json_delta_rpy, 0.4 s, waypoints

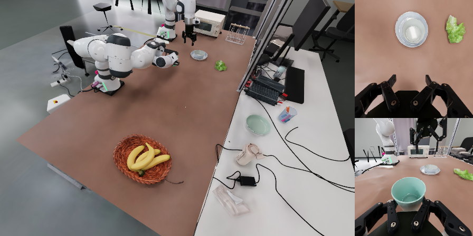R 339 -48 100, -11 88 -46, 99 12 0, 68. L 395 148 192, 10 -5 -99, 95 -28 11, 89. Camera 866 -1153 875, -22 55 -80, 90 44 5

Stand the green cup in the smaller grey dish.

{"right": {"position": {"x": 36.7, "y": 95.9, "z": 7.4}, "rotation": {"roll": -0.2, "pitch": -0.2, "yaw": -7.9}, "grip": 0.31}, "left": {"position": {"x": -7.9, "y": -57.2, "z": 8.2}, "rotation": {"roll": -5.3, "pitch": 6.8, "yaw": 9.1}}}
